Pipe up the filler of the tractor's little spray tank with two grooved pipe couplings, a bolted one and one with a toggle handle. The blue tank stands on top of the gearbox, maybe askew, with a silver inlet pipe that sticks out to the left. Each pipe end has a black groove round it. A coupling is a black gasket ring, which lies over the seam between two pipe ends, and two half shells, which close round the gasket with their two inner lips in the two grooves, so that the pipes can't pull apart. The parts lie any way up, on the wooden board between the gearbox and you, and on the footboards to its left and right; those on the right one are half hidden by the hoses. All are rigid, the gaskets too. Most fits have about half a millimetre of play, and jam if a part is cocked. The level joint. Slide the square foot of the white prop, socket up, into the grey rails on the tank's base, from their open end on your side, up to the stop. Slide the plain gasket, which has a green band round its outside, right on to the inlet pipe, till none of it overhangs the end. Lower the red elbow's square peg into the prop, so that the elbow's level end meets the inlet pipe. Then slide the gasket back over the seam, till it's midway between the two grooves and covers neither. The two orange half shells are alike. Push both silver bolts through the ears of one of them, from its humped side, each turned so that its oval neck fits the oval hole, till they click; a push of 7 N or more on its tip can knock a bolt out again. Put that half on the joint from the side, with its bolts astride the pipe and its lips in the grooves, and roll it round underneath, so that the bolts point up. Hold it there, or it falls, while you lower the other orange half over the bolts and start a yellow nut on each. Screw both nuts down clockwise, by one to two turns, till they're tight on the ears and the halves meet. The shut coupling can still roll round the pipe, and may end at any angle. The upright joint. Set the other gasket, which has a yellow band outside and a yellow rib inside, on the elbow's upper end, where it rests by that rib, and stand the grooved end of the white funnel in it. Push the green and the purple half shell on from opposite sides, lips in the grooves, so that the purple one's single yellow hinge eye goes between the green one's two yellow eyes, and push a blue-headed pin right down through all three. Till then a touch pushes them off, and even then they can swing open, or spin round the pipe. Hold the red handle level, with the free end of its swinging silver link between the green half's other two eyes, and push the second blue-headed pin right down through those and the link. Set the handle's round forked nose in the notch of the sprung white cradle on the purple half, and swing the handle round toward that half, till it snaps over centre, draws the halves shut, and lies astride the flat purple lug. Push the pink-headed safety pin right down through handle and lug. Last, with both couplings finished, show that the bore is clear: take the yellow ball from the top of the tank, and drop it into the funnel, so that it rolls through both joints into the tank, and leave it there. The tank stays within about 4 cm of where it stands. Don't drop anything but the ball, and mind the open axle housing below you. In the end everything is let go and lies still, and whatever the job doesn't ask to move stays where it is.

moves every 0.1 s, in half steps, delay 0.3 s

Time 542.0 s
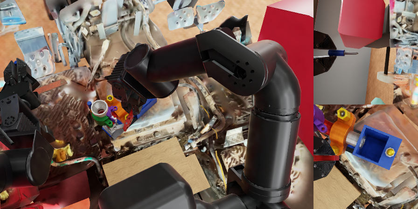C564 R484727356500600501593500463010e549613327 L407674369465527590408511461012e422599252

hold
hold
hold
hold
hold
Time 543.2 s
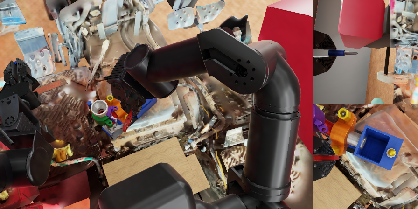C564 R483727357501600501593500463010e549614329 L407674369465527590408511461012e422599252

R494498507
R492498506
R492500506e507516514
R492500506e511518515
R491500504
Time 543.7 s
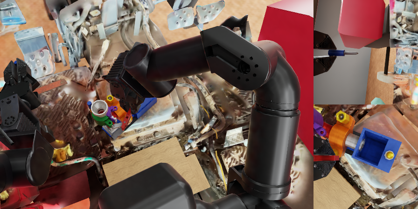C564 R482727358500600501593500463010e551617331 L407674369465527590408511461012e422599252

R492498506
R494498509
R492500506
R492500506
R495498505e506512510
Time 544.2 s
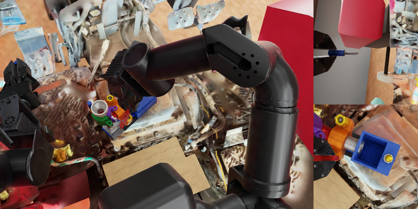C564 R481727359500600501593500463010e551619333 L407674369465527590408511461012e422599252

R497498503e508510508
hold
hold
hold
L516514512500502508490
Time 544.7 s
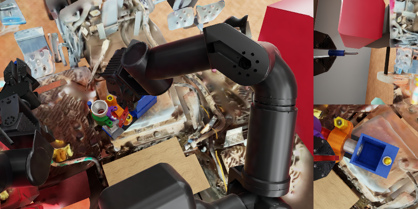C564 R480727360500600501593500463010e551620334 L407674369465527590408511461012e423599254

L534530523500506516490
L557544520496512526490
L564544516494514532490e547518571
L569530496494518532490e548508547
L563516476497518530490
L538506480497510520490
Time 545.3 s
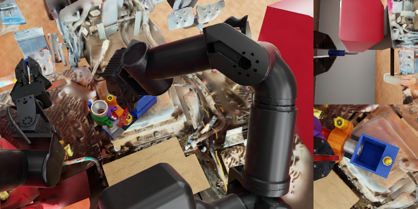C564 R480727360500600501593500463010e551621334 L417678373468521592405495468012e430600263

L531502475499508512490
L544492461501512513490e496492485
L548494456499512512490
L544494455502512509490
L551498453502514507490e494496490
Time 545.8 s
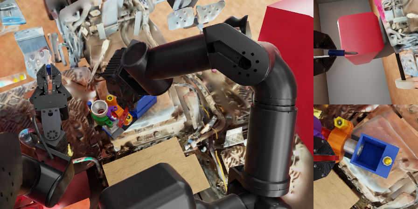C564 R480727360500600501593500463010e551621334 L431680367477517596404478480012e437600267

L542506453500512502490e489498493
L544508455502512499490
L548512454503514497490
L546526456499516496490e472520522
L544532461500516492490e447536530
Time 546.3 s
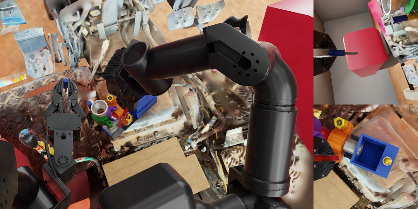C564 R480727360500600501593500463010e551621334 L444678355488512599404475492012e435600266

L543538465503518488490
L541542469501518488490
L536554478499518485490e397580526
L539560483502520484490e381604523
L523548489502514484490
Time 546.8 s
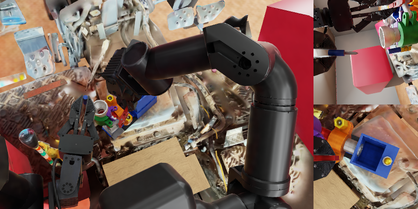C564 R480727360500600501593500463010e551621334 L457685345506510599402481508012e425610272

L515552497502512484490
L514552503501514486490
L509554506501512488490e454576510
L509542504500510492490e462564503
L501526502499504494490
